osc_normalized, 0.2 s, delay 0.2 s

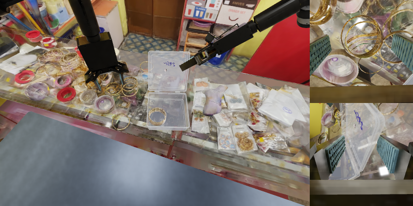R 531 39 125, -23 71 -66, 90 -11 -43, 47. L 410 297 43, 0 0 -100, 63 -77 0, 82. Base. Head 19 57. Camera 108 19 497, 52 17 -84, 32 -95 1

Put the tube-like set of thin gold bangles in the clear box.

[0.000, 0.000, 0.000, 0.000, 0.000, 0.000, -0.18, 0.003, -0.001, -0.012, 0.002, 0.001, 0.004, -1.00, 0.000, 0.000, 0.000, 0.000, 0.000]
